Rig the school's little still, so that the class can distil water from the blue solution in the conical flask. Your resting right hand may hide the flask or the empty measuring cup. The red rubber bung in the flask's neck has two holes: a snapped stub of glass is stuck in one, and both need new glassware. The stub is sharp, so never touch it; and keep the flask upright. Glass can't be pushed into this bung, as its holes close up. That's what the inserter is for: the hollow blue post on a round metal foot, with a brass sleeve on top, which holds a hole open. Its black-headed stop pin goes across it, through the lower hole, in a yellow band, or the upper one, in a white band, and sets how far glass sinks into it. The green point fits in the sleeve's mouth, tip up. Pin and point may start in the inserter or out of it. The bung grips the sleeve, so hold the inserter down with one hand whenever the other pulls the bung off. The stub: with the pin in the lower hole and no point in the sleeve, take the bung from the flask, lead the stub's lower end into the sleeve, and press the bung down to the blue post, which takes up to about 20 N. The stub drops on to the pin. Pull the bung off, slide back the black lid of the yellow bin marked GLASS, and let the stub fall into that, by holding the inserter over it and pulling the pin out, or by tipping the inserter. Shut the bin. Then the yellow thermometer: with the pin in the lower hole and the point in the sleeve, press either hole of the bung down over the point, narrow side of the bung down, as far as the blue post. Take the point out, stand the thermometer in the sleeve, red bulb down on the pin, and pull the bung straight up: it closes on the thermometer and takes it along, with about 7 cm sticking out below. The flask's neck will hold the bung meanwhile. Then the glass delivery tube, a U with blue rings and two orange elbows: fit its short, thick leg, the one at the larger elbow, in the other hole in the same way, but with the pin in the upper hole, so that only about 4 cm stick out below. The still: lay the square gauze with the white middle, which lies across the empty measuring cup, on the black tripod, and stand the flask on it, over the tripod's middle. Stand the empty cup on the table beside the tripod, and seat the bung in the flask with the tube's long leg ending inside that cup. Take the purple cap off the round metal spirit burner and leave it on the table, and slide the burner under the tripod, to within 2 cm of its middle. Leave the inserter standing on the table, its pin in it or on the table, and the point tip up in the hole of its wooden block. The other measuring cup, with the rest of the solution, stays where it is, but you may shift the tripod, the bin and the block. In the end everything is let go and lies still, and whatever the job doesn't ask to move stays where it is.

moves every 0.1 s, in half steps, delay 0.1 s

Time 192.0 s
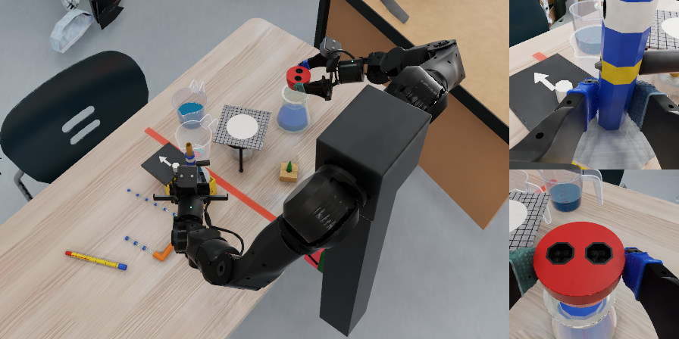C556 R527762500407535515516500599061e599706458 L464773438498520598600501502022e495732354

R495518494 L501486507507500499490
R496516495498496501490 L502484509507500499490
R495512497 L502484509507502499490
R496508498 L503484507507502499490
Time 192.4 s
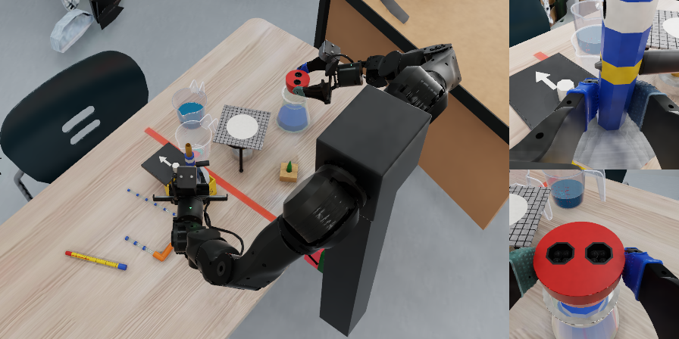C556 R527765500407535513514500599061e598708458 L464773438498520598600501502022e495732354

R495502497 L502484509507500499490
R495500497 L502484509507500499490
R496500495 L502484509506502498490
R496502495 L503484507506502498490
R497502497 L502484509507500499490
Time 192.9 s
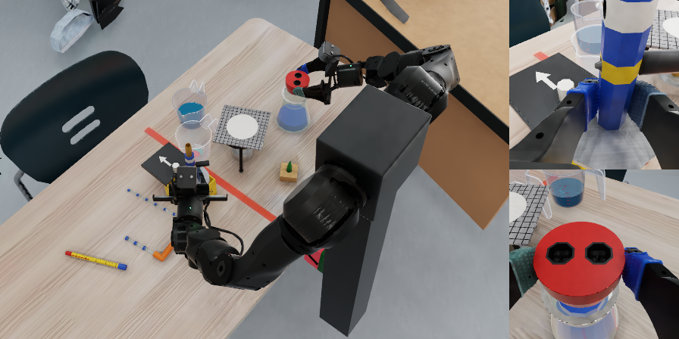C556 R527765500407535513514500599061e597709458 L464773438498521598600501502022e495732354

R497502497 L502484509507500499490
R497500497 L502484509507500499490
R497500497 L501484507507500499490
R497500497 L501484507507500499490
L502484509507500499490
R497500497 L502484509507500499490
L501484507507500499490
L503486507507500499490
L503486507507500499490
L503484507507502499490
